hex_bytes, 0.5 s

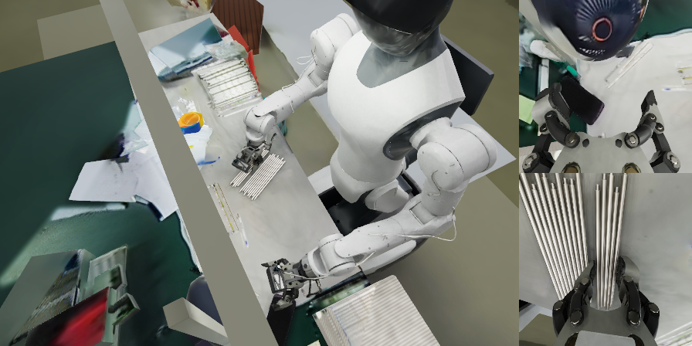R -42 1114 703, -16 96 -23, -83 -1 56, 36. L 26 1000 191, -77 59 -24, -28 3 96, 121. Camera 1130, 0 86 52, 100 0 0

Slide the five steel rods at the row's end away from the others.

80492380A8188097E7CC9800800800800800800000
